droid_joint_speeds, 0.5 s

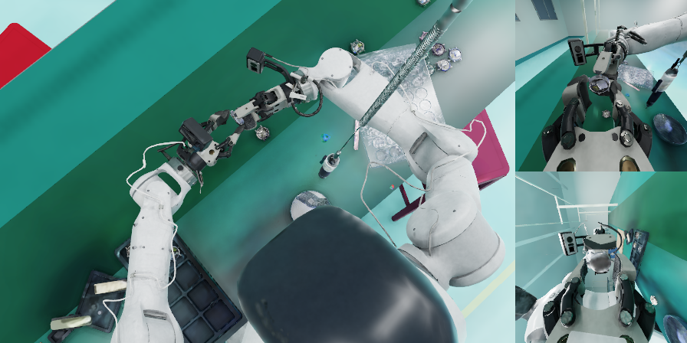R joints -63 -50 66 -70 43 -11 71, 451 -162 251, 26 97 0, 0 0 -100, 46. L joints 39 -81 -26 -54 64 -42 24, 451 -146 251, 8 -100 0, -100 -8 -1, 34. Camera 184 14 1335, 13 -11 -98, -66 -75 0

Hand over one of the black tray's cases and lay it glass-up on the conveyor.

[0.00, 0.00, 0.00, 0.00, 0.00, 0.00, 0.02, 1.00, 0.00, 0.00, 0.00, -0.01, 0.00, 0.00, -0.01, 0.46]
